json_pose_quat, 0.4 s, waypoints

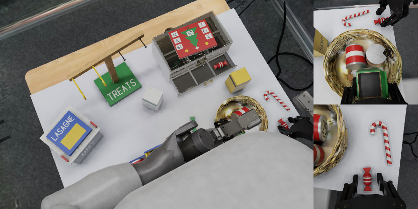R 124 -439 24, 49 9 -87, 18 -98 1, 39. L 179 -258 69, 0 -64 -77, -100 0 0, 47. Camera 123 31 1012, 24 -12 -96, -44 -90 0
{"right": {"position": [0.124, -0.439, 0.024], "rotation": [0.021, -0.962, -0.089, -0.256], "gripper": 0.039}, "left": {"position": [0.179, -0.258, 0.069], "rotation": [0.242, 0.666, -0.663, 0.241], "gripper": 0.047}}

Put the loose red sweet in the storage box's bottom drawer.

{"right": {"position": [0.125, -0.439, 0.018], "rotation": [0.020, -0.962, -0.089, -0.256], "gripper": 0.038}, "left": {"position": [0.178, -0.257, 0.068], "rotation": [0.243, 0.666, -0.663, 0.240], "gripper": 0.002}}
